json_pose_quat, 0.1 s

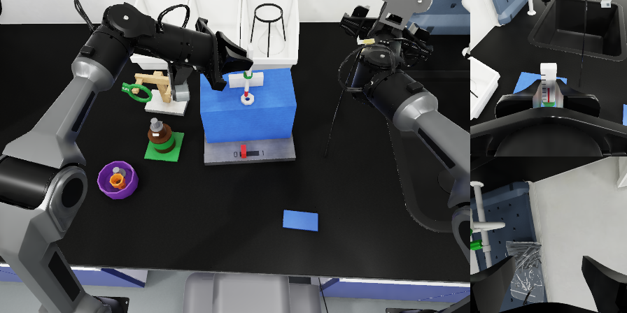R 528 -252 275, 90 -35 -27, 40 91 13, 86. L 436 25 265, 24 -83 -50, -96 -27 0, 15. Camera -9 4 697, 48 6 -87, 4 -100 -4
{"right": {"position": [0.528, -0.252, 0.275], "rotation": [0.602, 0.201, 0.770, -0.072], "gripper": 0.086}, "left": {"position": [0.436, 0.025, 0.265], "rotation": [0.300, 0.691, -0.524, 0.399], "gripper": 0.015}}

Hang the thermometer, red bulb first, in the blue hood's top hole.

{"left": {"position": [0.429, 0.029, 0.260], "rotation": [0.309, 0.680, -0.523, 0.411], "gripper": 0.000}}
